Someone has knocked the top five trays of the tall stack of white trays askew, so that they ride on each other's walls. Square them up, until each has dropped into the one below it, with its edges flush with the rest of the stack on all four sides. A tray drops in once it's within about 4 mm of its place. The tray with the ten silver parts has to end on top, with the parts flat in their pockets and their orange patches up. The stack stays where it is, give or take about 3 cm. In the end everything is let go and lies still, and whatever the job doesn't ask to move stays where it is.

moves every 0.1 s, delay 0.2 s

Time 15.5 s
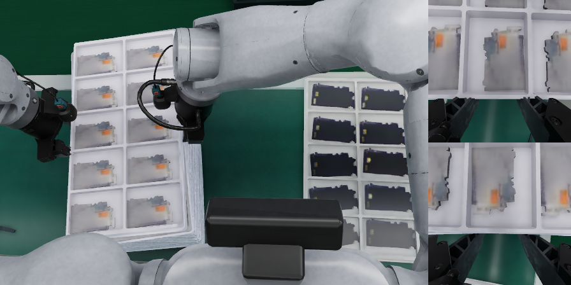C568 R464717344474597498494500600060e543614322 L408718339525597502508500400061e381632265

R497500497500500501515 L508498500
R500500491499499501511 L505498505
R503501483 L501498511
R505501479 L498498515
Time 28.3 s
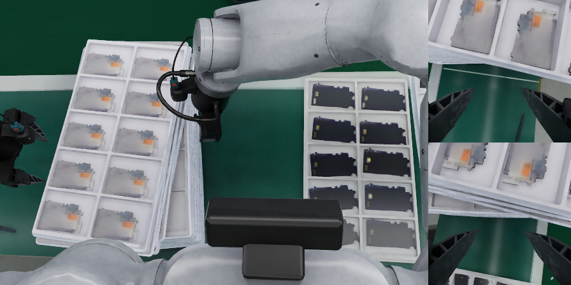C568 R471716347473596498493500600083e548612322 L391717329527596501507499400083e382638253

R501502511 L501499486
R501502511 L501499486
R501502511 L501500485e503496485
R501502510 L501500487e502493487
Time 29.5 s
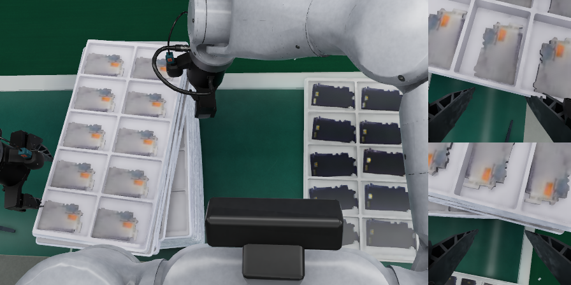C568 R469716359473596498493500600083e542615322 L397717318527596502508500400083e383638241

R498502503 L512500498
R499502501 L507500499
R498502501 L507500499
R498502501 L509500498e500492499
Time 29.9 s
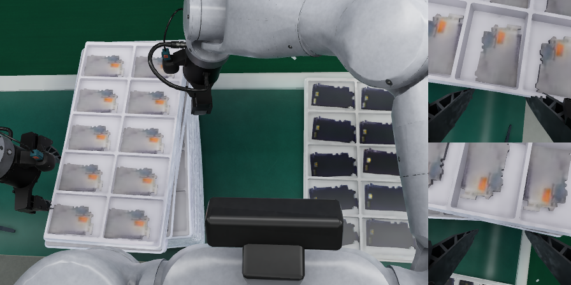C568 R467716361473596498493500600083e540617322 L402717317526596502507500400083e383637241

R497502501 L510500498e500491499
R497502500 L508500497
R498502500e501507502 L508499498
R498503500e501508502 L508499499
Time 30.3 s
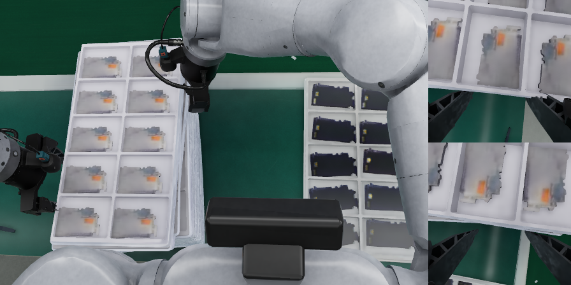C568 R466716362473596498493500600083e538618322 L404717316526596502507500400083e383635241

R497502500 L507499500
R498502500 L506499500
R499501499 L504499500
R499501499 L504499499
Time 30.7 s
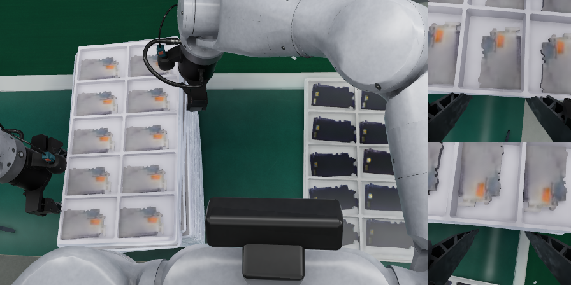C568 R465717363473596498493500600083e538620323 L407717316526596502507500400083e383635241

R498502499 L505499499e500493500
R498502499 L505500499e500493501
R498502499 L505500499
R499502500 L505499499
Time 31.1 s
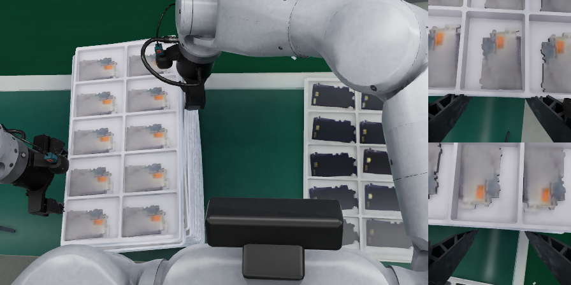C568 R464716364473596499493500600083e537620323 L408717316527596502507500400083e383634240

R499502500 L506499500
R498502500 L506499500
R498502499e501507501 L505499500
R498502499e502508502 L505499500
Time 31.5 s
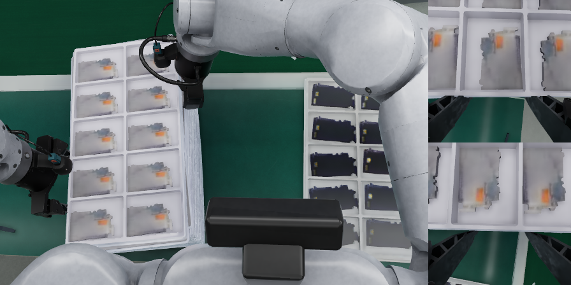C568 R463716364473596498493500600083e536621323 L409717315526596502507500400083e383633241

R497501499 L505499500
R497501499 L506499500
R497501498 L505500500
R498501497 L504500500
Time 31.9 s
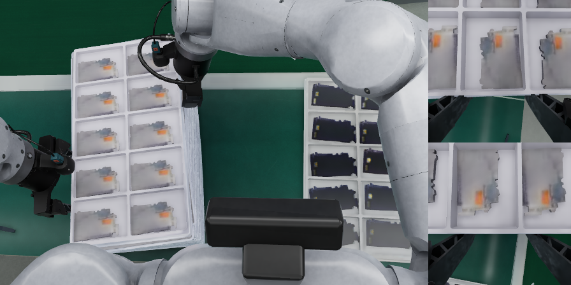C568 R463717365474596499493500600083e536623323 L410717315526596502507500400083e383633241

R498501497 L504499499
R498501497 L504499499
R498501497 L504499499e500495501
R499502497 L504499500e500495501
R499502497 L504500499
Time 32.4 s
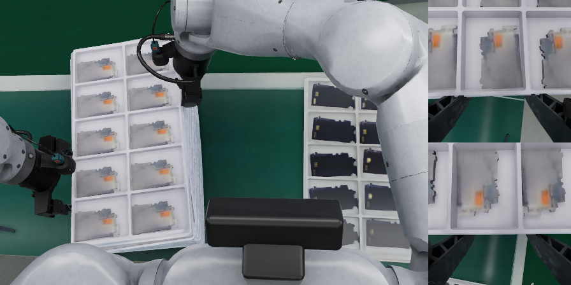C568 R462717366474596499493500600083e535623323 L410717315526597502508500400083e383633241

R499501497 L503499500
R499501497 L503499500
R504501498 L498499499
R509501498 L492499498
R513501500 L487500498
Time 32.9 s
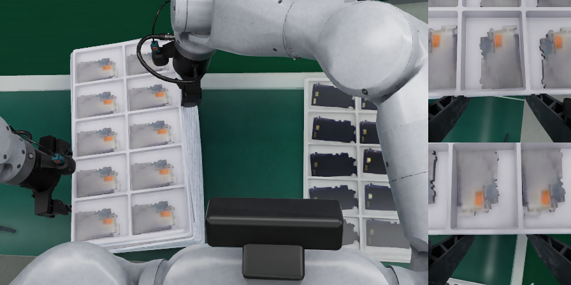C568 R462717365474596498493500600083e536623323 L410717315526597502507500400083e383632241

R512501501 L486500499
R509501495 L490499505
R507501489 L492499511
R506500485 L494499515
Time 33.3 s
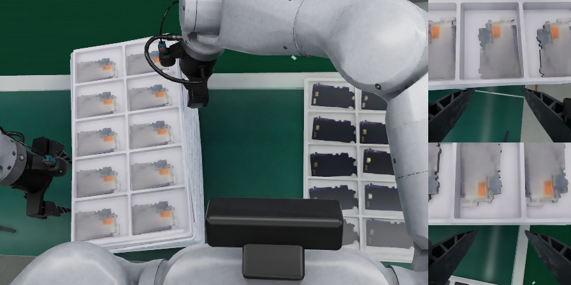C568 R466717365473596498493500600083e539622323 L407717315527596501507500400083e383632241

R507500486 L494499515
R507500486 L494499515
R507500486 L494499515
R506500487 L495499514
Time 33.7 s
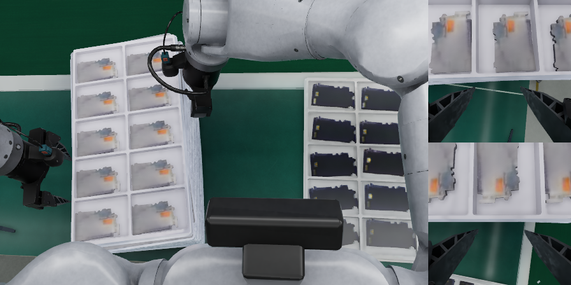C568 R467717359473596498492500600083e543620323 L405717320527596501507499400083e382632245

R505500487 L496499514
R504500486 L496499515
R504501485e511501501 L496499515
R505501485e511501501 L496499516
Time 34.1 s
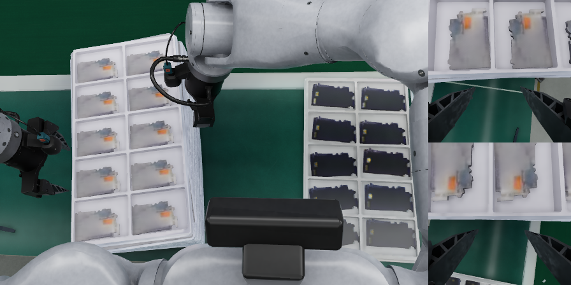C568 R468717354473596498493500600083e547618323 L403717325527596501507500400083e381632251

R505501484 L497499516
R505501484 L497499516
R504500485 L497499515
R504500485 L496500515
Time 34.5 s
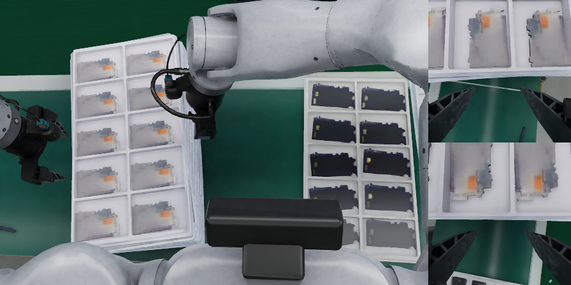C568 R469717348473596498493500600083e550618323 L402717331527596502507500400083e381632256

R504500490 L498500510
R504500490 L498500510
R504500488e501492498 L497499513
R504501485e500491498 L497499515
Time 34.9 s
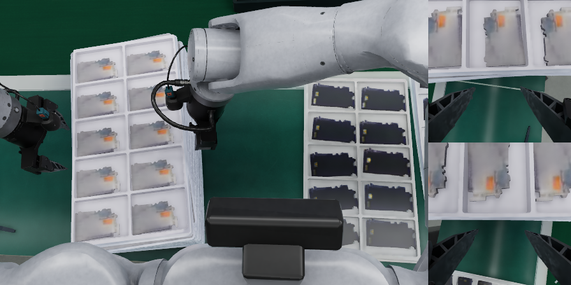C568 R469717343473596498493500600083e552617323 L401717336527596501507500400083e381632261

R505501486 L497499516
R504501484 L497500516
R504501485 L497500516
R504500485 L497500515
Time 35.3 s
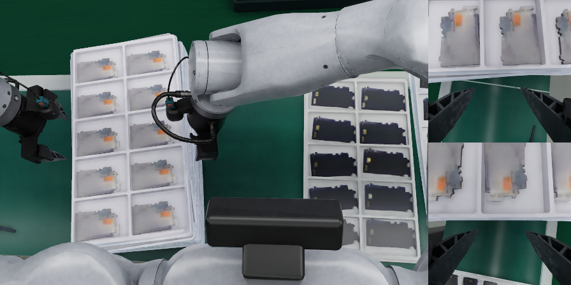C568 R469717337473596498493500600083e552615323 L401717341527596502507500400083e382632267

R504500485e500493498 L497500515
R503500490e498491498 L498500509
R504501492 L499500509
R504501488 L498500512
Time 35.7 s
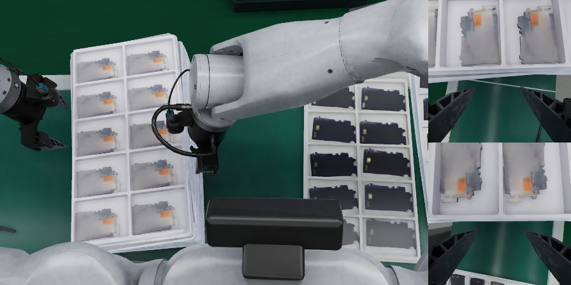C568 R470717332473596498493500600083e553614322 L400717347527596502507500400083e382632273

R504501484 L498500515500500501500
R504501484 L498501515
R504501484500500498500e496491498 L498501515
R505500484e494490497 L497500515
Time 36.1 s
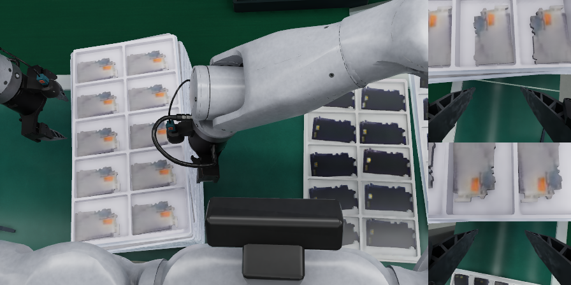C568 R470717327473596498493500600083e553613322 L399717352526597502507500400083e384632277

R504500486 L497500515500499501500
R504501485 L498501515
R503501490 L500501509
R503501489 L499500509
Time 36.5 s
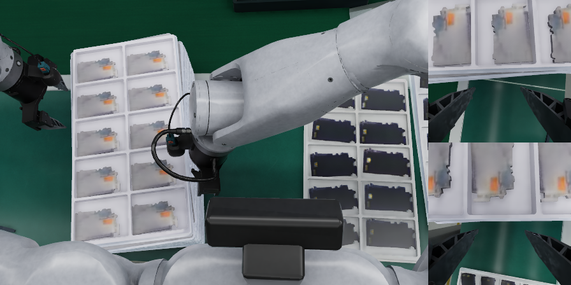C568 R471717321474597499494500600083e552610321 L398717358525597502507500400083e385632283

R503500487500500498500e494492497 L498500513
R504500484e492491497 L499500516500500501500
R504501486 L499501515
R505502484500499498500 L499501515
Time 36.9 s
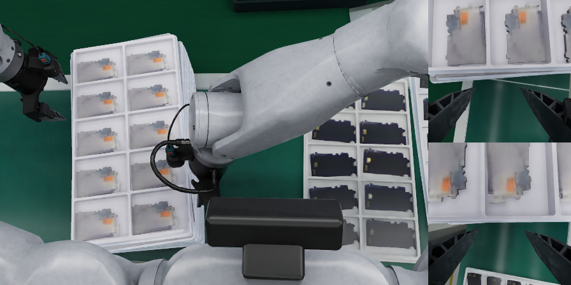C568 R471717316475597498494500600083e551609321 L398717362524597502507500400083e387633288

R504501483 L498501515501500501500
R503500484 L498500515
R504500484500500498500 L498500515
R503500490e494494498 L500501510
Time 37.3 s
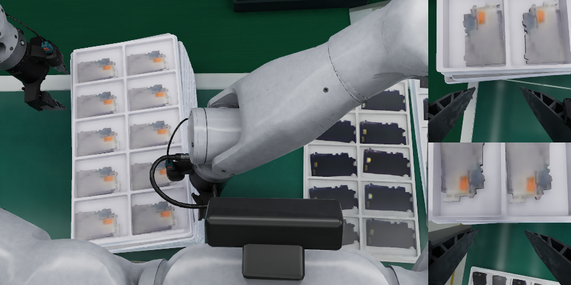C568 R472717311476597498494500600083e550608321 L397717368523597502507500400083e390633293

R502500490e493494497 L501501509500500500500
R503501488501501498500 L500501512500501501500
R504501484500502498500 L500501515500502501500
R502500483500501499500 L501501514500503500500
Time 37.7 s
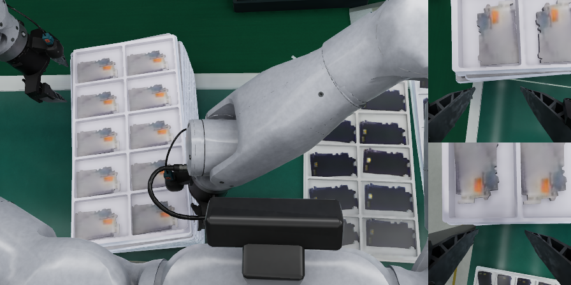C568 R472717306477597499495500600083e548606320 L397717373522598502506500400083e393633298

R502500484500501499500 L500501514500502500500
R502501483500502498500 L500501514500502501500
R502501483 L501501514e516499519
R502500484500500499500 L501502513500502500500e516499518
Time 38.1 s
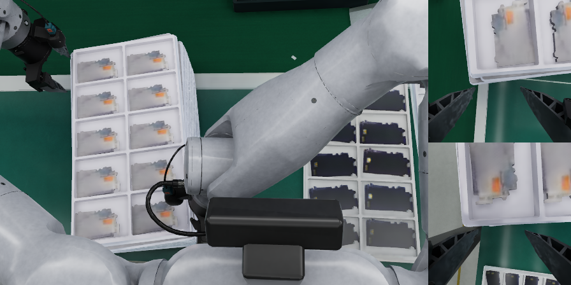C568 R472717300479598500499500600083e545606320 L397717378520598501502500400083e398634305

R499500486500507498500 L501501513500508502500
R496500487500513498500 L506501513500512502500
R496500488500509499500 L507502510500511501500
R495501491500511498500 L508502507500513501500
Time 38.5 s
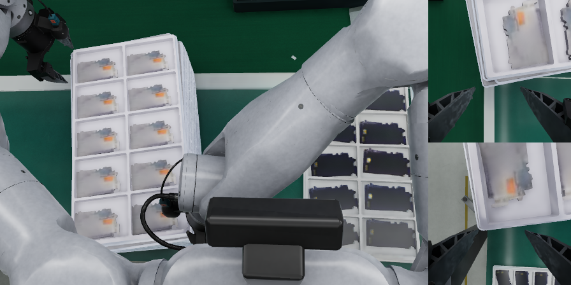C568 R471717295481598502509500600083e541606319 L398716384519598499493500400083e405634312

R493501493499517498500 L510503505500517501500
R490500494500518499500e489511501 L513503503500519500500
R490500494500517500500e491515503 L513503501500518500500
R490501493499516500500 L513502500500517500500
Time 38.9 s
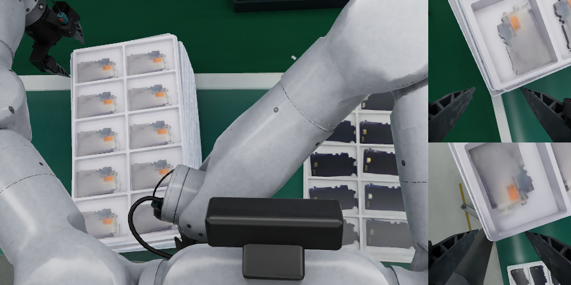C568 R468717293484598506531500595083e535607319 L402716386517598495470500405083e412636317

R491501495499515500500 L514501501500516500500
R492500496499511500500e498519505 L512501501500512499500
R494500498500509500500e502524507 L511502500500510499500
R494501497498510501500 L510502499500510499500e502492502
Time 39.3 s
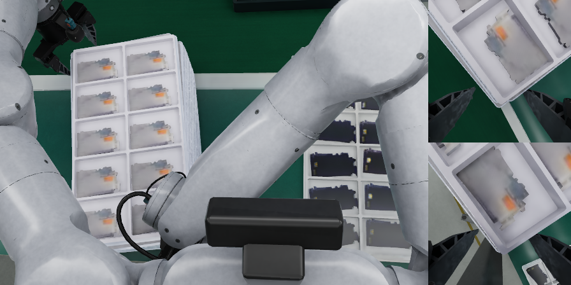C568 R465717292486598510553499585083e532611319 L406717386514599491448500415083e414635318

R494501498498510500500 L511501500500510499500e502491502
R495500500500508500500e501523504 L506500499500508501500
R496500501e506526506 L506501500500504500500
R497501500 L505501500
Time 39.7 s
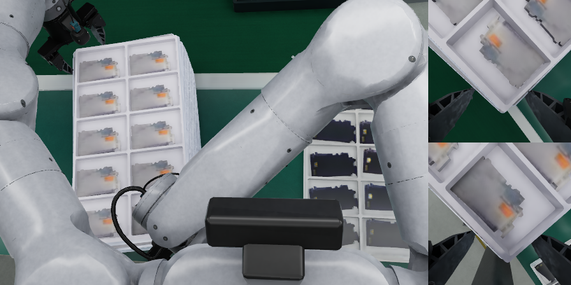C568 R462717292487598512565499576083e532618321 L409717386513599489436499423083e415633319

R498501503 L505502500
R498500505e507515503 L505502500
R498500505e508518504 L505501500
R498500503 L505501500
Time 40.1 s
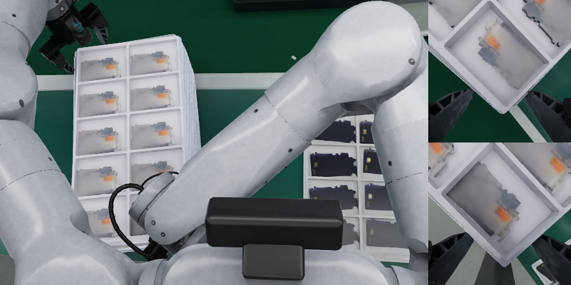C568 R461717293487598512566499575083e533624322 L410717386512599488435499424083e415633319

R498500503 L504501500
R499500504 L504502500
R499500504e505509502 L503502500
R499500504e505510502 L503502500e501495500
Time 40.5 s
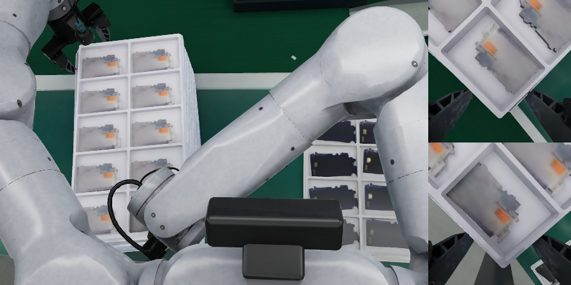C568 R461717295487598512566500575083e535628323 L411717386512599488434499425083e415632319

R499500503 L503502500e501494500
R499500504 L502501500
R498500505 L503501500
R499500505 L504501500
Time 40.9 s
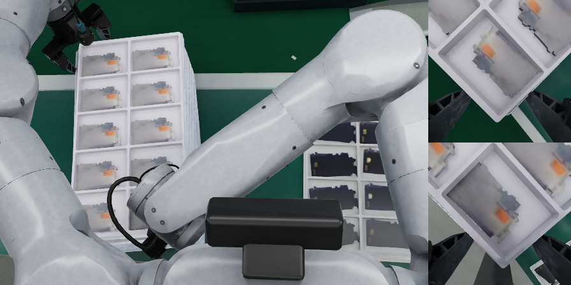C568 R461717296487598511566500575083e536630323 L412717386512599488435499424083e415631319

R499500506 L503501499
R499500506 L503501499
R499500507 L502501499
R499500506
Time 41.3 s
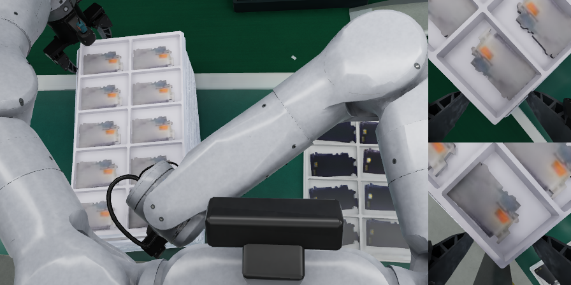C568 R460717296487599511565500576083e536630323 L412717386512599489435499424083e415631319

R499500506
R499500505
R499500505
R500500505
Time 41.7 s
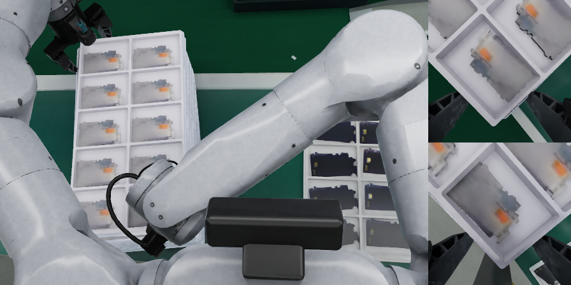C568 R460717297487599511566501576083e536630323 L412717386513599489435500424083e415631319

R500500505
R500500504
R500499504
R500499503501500500490 L501500501500500499490
R501500502501500500490 L500500501500500499490
R501500502500500500481 L499501501500500500481
R501500501500500500481 L500501501500500500481
R502500501500500500481 L500501501500500500481
R502499502501500500481 L500501500500501500481
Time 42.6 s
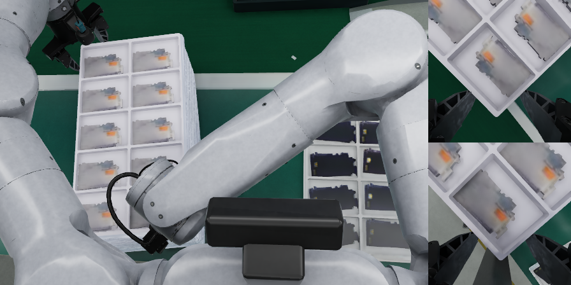C568 R461717297487599511566500575068e536630323 L412717386513599489435500424067e415631319

R502499502501500501481 L500501500500501500481
R502499504501500501481e505504501 L500502500500501499481
R502500505501500500481 L499502500499500499481
R502500505502501500481 L499502500499500500481
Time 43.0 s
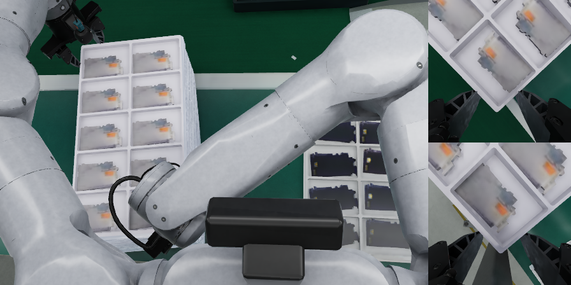C568 R462717295487599510565501576055e537630324 L411716387513599490435501424054e415631319

R502499505502501500490 L499503500499501500481
R502499505501500501481 L499503500499501500481
R502500505501500501481 L499503500499500500481
R503500505502501500481 L499503499499500500481
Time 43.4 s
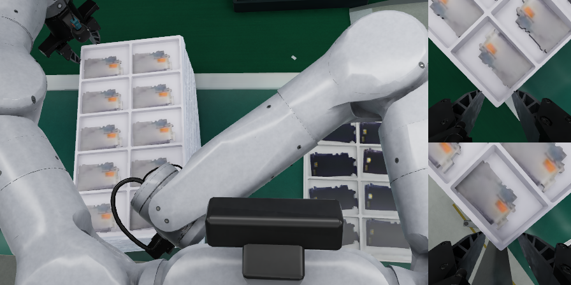C568 R462717294487599510565501576048e538631324 L410716388513599490435501424042e417633320

R503500504502501500481 L499503499499501500481e505501503
R503500504501500500481 L499503500499501500481
R501500505501500500481 L499502499499501501481
R501500505502501500481 L500503499499500501481
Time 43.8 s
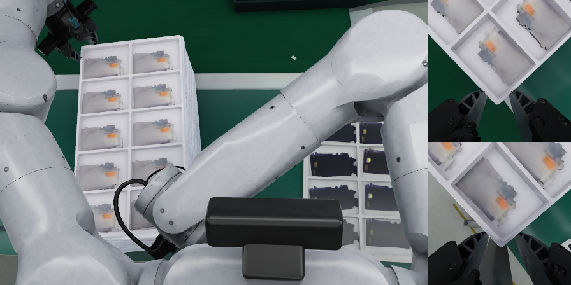C568 R464717294487599510565501576038e538631324 L409716388514599490435501424033e419634321

R502499505502501500490 L499503500499500500481
R502499505502500500490 L499503499499501500490
R502500505501501501481 L500503499499501500485e503503502
R502500504501501501490 L499503500499501500486
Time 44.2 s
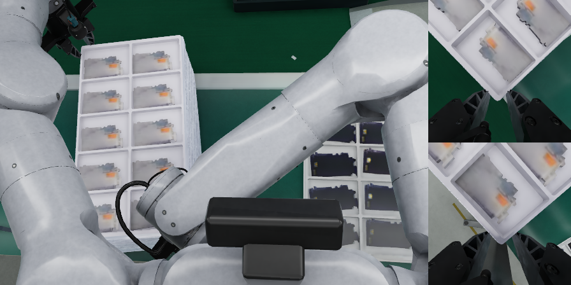C568 R464717293487599510565501576032e539631324 L408716389513599490435501424025e422636323

R501500505501500500481 L499503500500500501487
R501499505502500500483 L500503500500500501490e503504501
R502499504502501500484 L500502499499501500493
R501500504502501500490 L500502499499500499494e513513505
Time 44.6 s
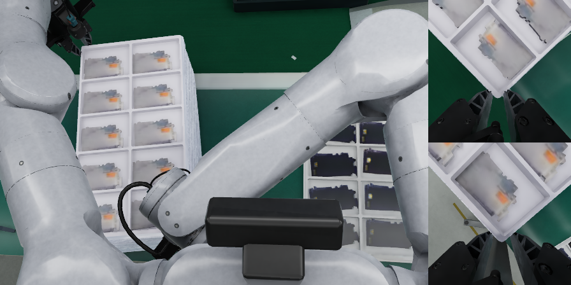C568 R465717293487599509565501576025e539631324 L407716390513599490435501424017e424638323

R501500505501500500488 L500503500499500499494
R502500504501500501489 L499503501499500500504
R501500504501500501490 L499503501
R501500505501501500492e500495500 L501502500
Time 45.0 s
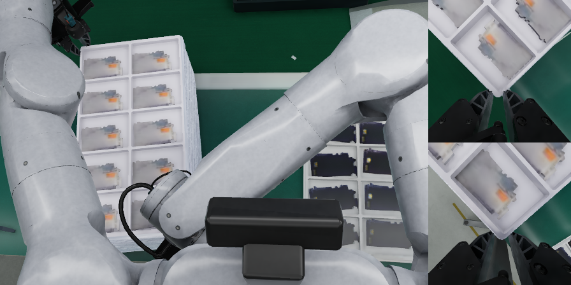C568 R466717292487599510565501576019e539631324 L407716390513599490435501424014e426640324

R500500505501501500493e499495500
R500500505502500500493
R500500505
R500500505
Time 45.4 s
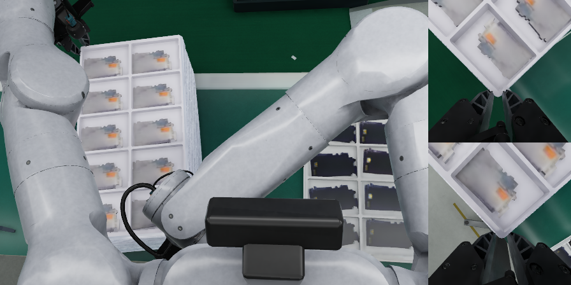C568 R466717292487599509565501576016e540630324 L407716390512599490435500424013e427641324

R500500505
R500500505
R500500505
R500500507 L501502500500500501500
R500500508 L500502501
R500500509 L500502502501500502500
R500500509
R500500508 Le497497499
R500500507 Le496497499
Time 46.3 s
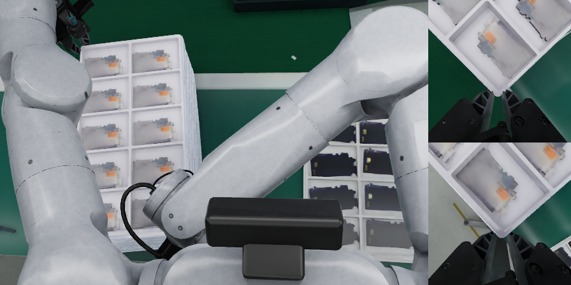C568 R466717292487599510565501576015e540630324 L406717390511599491435500424012e428641325

R500500507 Le496497499
R500500507 Le496497499
R500500507 Le496497499
R500500507 Le496497499
R500500507 Le496497499
R502495503501500499540 L499496501500500501540
R503490498500501498540 L498491502501500502540
R512476499498500498540 L493472500503500503540
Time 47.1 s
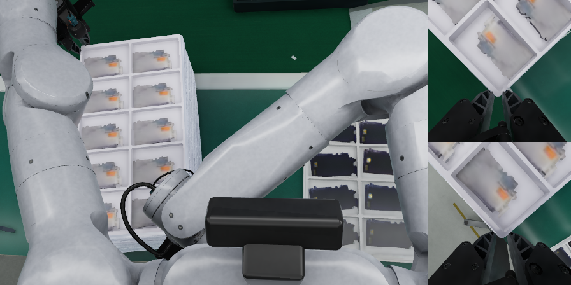C568 R466717293487599510565501576021e540629324 L406717390511599490435500424018e427640324

R522465504498499497536 L489455498505500504539
R520475511500500499523 L485459491504500503526e456447474
R514490512502500502509 L489475491503500501510e477472483
R514496508502499502500 L491491491
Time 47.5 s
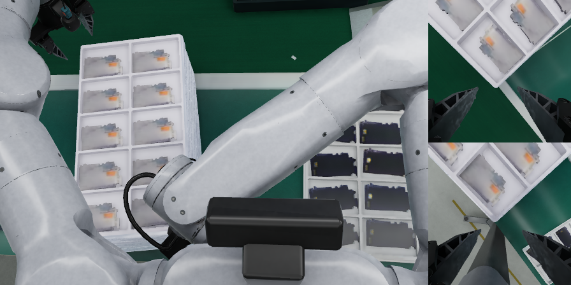C568 R472707293491599508566500575077e545625324 L404707390507600493435499424077e418629321

R514497507501499502500 L491492492
R514497508501500502500 L491492493
R514497508502500502500e519490498 L491492493
R513498507e517489498 L491492492
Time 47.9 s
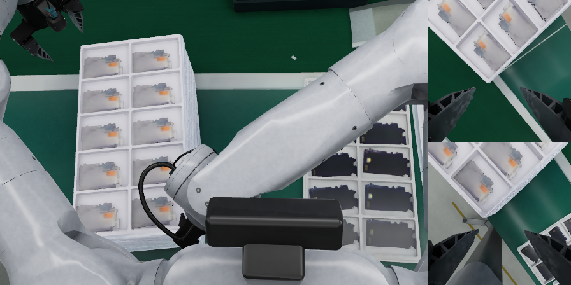C568 R477705297488599510566500575082e553622324 L401702387506600494435500424082e411622315

R512498507 L492493494
R510499506502500502500 L493496494
R509500506502500503500 L494497493
R510501504501500502500 L494498493500499500500e498492496
